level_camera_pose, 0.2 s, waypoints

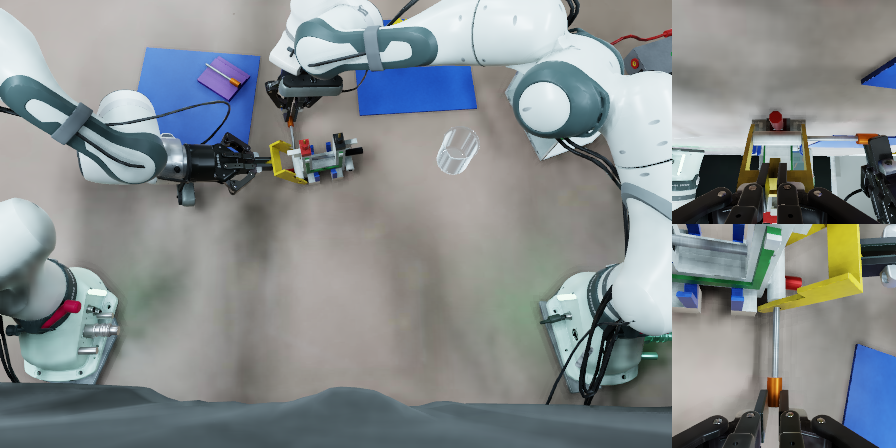R -92 1107 589, -22 92 -32, -95 -28 -17, 12. L -139 1075 456, 89 42 17, -19 0 98, 10. Camera 1146, 1 96 29, 100 -1 0
R477777397478592468405472483012 L465769364589542517481500598010

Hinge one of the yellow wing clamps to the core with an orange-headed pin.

R478777391479592468406472482000 L465769364589542517481500598000
